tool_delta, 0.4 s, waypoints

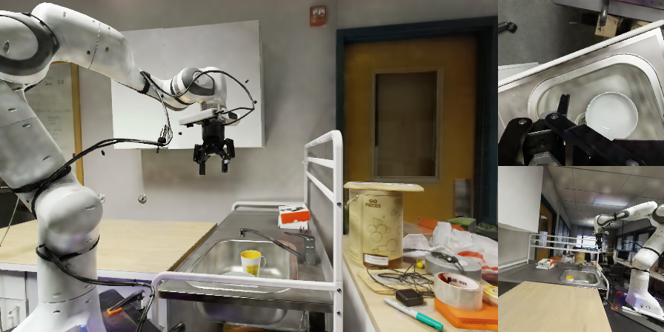R -114 55 761, 1 98 -20, -86 11 50, 87. Camera 557, 0 4 100, 100 1 0

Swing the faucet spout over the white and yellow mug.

R465500507496498525500
